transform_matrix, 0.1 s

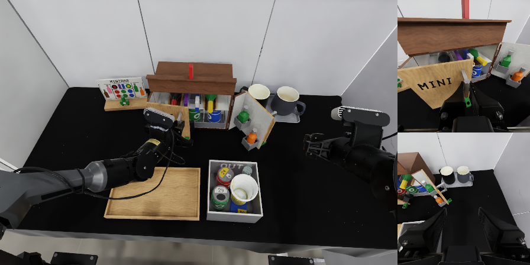R 281 -341 235, 73 -7 -68, -12 -99 -2, 69. L 397 17 143, 86 -37 -35, -39 -92 2, 9. Camera 21 -49 638, 57 1 -82, 2 -100 0
right matrix: 0.676 -0.119 0.727 0.281 -0.096 -0.993 -0.074 -0.341 0.731 -0.020 -0.682 0.235; gripper: 0.069
left matrix: 0.332 -0.390 0.859 0.397 -0.124 -0.921 -0.370 0.017 0.935 0.017 -0.354 0.143; gripper: 0.009

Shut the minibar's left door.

right matrix: 0.676 -0.119 0.728 0.281 -0.096 -0.993 -0.074 -0.341 0.731 -0.020 -0.682 0.235; gripper: 0.070
left matrix: 0.317 -0.386 0.866 0.405 -0.130 -0.923 -0.363 0.008 0.939 0.003 -0.343 0.146; gripper: 0.006
